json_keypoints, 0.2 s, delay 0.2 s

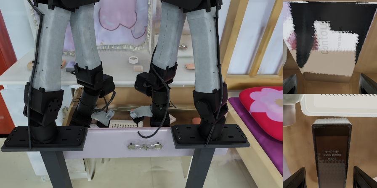R 137 -107 -114, -2 -2 -100, 100 -4 -2, 56. L 172 191 -114, 12 36 -93, -99 8 -9, 71. Camera -411 -3 413, 84 -5 -55, -5 -100 3
{"right": {"points": [138.7, -104.4, 6.1, 98.7, -105.4, -113.2, 174.7, -108.5, -114.5]}, "left": {"points": [157.8, 148.2, -2.9, 126.7, 194.9, -118.3, 216.8, 187.4, -109.9]}}

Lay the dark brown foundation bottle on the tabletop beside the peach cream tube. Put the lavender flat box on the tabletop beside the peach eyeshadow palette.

{"right": {"points": [139.5, -104.6, -11.4, 101.1, -104.2, -131.2, 176.7, -107.5, -131.6]}, "left": {"points": [160.1, 146.3, -14.2, 131.1, 190.8, -131.1, 221.5, 183.5, -120.7]}}
